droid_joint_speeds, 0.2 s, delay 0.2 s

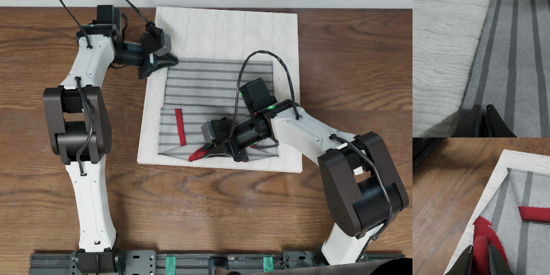R joints 26 110 63 -30 -61 -72, 259 35 103, -27 83 -49, 96 28 -5, 12. L joints 1 141 116 -52 60 77, 510 121 107, 14 -86 -49, -99 -14 -2, 6. Camera 23 38 904, 33 -1 -95, 0 -100 1

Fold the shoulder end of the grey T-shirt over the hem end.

[-0.11, -0.12, -0.01, 0.23, -0.41, 0.43, 1.00, 0.00, 0.01, 0.03, -0.05, 0.00, 0.01, 0.93]
